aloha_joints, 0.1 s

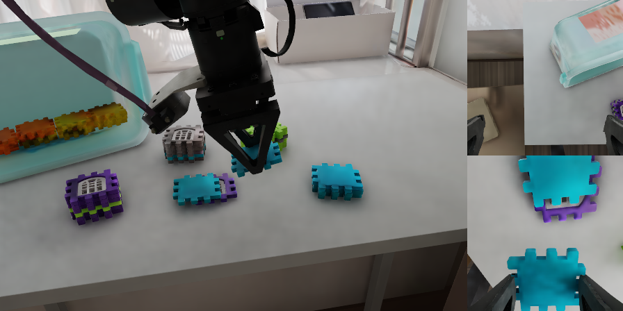R joints 53 121 90 -68 7 -32, 229 -38 62, 0 -20 -98, 100 -8 1, 44. L joints 14 74 90 -79 5 11, 272 363 313, 47 3 -88, 3 -100 -1, 90. Camera -101 6 251, 86 -6 -51, -9 -99 -4
[0.238, 1.291, 1.571, -1.374, 0.085, 0.191, 1.00, 0.923, 2.107, 1.563, -1.193, 0.116, -0.552, 0.50]

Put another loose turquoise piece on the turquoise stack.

[0.238, 1.291, 1.571, -1.374, 0.085, 0.191, 1.00, 0.831, 1.913, 1.326, -1.005, 0.051, -0.597, 0.38]
